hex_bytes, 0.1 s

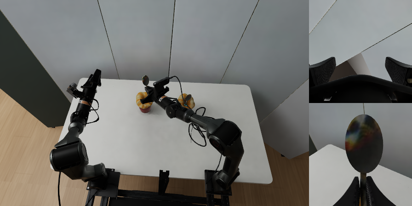R -46 797 567, -57 33 76, 82 12 56, 7. L -290 676 564, 24 -28 93, -53 76 37, 99. Camera 1054, -1 86 52, 100 1 0

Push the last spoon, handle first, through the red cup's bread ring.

7DF7F58687C38607D7FA5800800800800800800000
